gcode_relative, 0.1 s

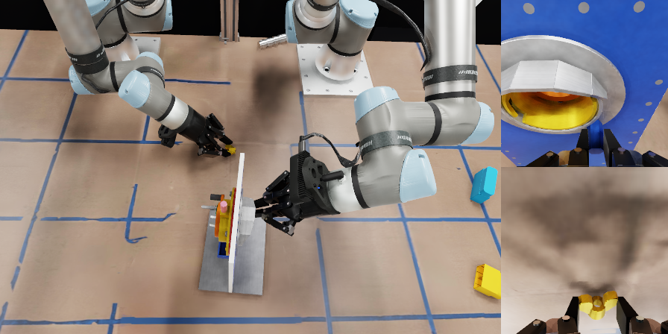R 343 0 24, 7 70 -71, -99 12 1, 36. L 600 63 194, -6 -77 -63, -100 9 -1, 16. Camera 850 11 814, -49 6 -87, 2 100 6

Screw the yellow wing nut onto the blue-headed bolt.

T1 G91 G1 X0.3 Y0.1 Z5.9 A0.0 B0.0 C0.0 S0.0
T2 G91 G1 X0.0 Y0.0 Z0.0 A0.0 B0.0 C0.0 S0.5
